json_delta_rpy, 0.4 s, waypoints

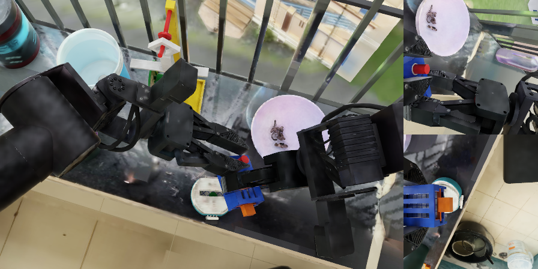R 298 -59 123, 12 53 -84, 0 85 53, 56. L 338 -68 148, -39 -77 -51, -92 26 30, 30. Camera 174 34 891, 28 -6 -96, -21 -98 0

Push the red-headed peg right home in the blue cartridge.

{"right": {"position": {"x": 1.8, "y": 0.2, "z": 1.0}, "rotation": {"roll": 0.0, "pitch": -0.3, "yaw": -0.3}, "grip": 0.14}, "left": {"position": {"x": 4.9, "y": 13.0, "z": 13.2}, "rotation": {"roll": -0.1, "pitch": 0.5, "yaw": -0.1}, "grip": 0.31}}
